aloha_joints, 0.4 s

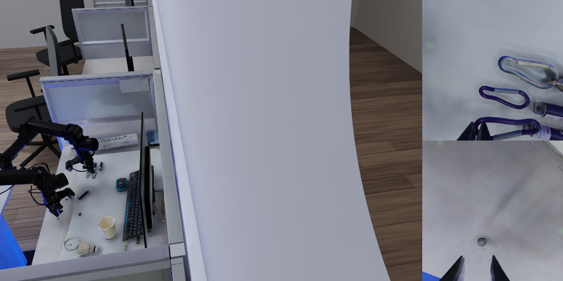R joints 36 119 90 -60 1 1, 320 -71 35, -2 -2 -100, 58 -82 0, 21. L joints -19 134 132 -74 -2 147, 482 134 102, 17 -6 -98, -23 97 -10, 6. Camera 874 -1278 1305, 13 79 -60, 99 -16 0
[-0.326, 2.341, 2.304, -1.300, -0.027, 2.561, 0.06, 0.626, 2.079, 1.576, -1.048, 0.021, 0.014, 0.25]

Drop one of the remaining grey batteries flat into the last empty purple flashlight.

[-0.320, 2.486, 2.549, -1.384, -0.032, 2.780, 0.00, 0.625, 2.073, 1.573, -1.047, 0.025, 0.018, 0.25]
